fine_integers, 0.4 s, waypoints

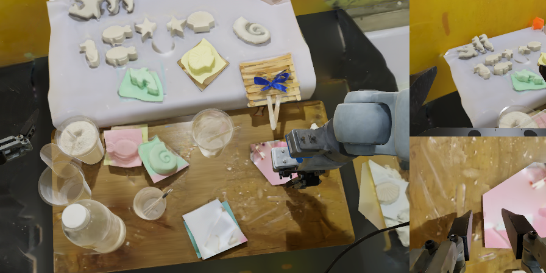R 355 -160 45, -4 26 -97, 99 14 0, 33. L 424 342 274, 93 -23 -27, -25 -97 -2, 101. Camera 131 -4 910, 34 2 -94, 1 -100 -1
35481,-16036,4483,-19199,-22139,-2470,3319,42378,34160,27356,23767,-3225,18135,10140

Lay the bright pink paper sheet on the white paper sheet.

35933,-16312,4051,-19303,-22064,-2477,3385,42379,34160,27356,23767,-3225,18135,10140
